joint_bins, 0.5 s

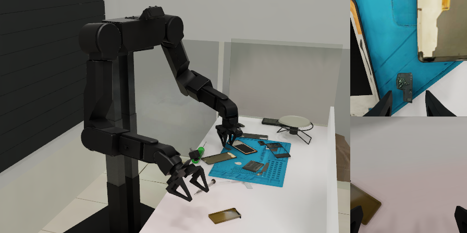R joints -6 10 0 -86 -1 1 34, 607 -275 123, 84 -8 -53, 0 -99 15, 99. L joints -4 -34 -16 92 29 -14 -79, 391 310 31, 1 0 -100, -48 -87 0, 35. Torso joints 20. Base. Camera 1218 -1218 797, -56 75 -34, 80 60 0

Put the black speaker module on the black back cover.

128 128 128 128 128 128 128 252 135 122 115 117 133 130 138 92 128 128 128 128
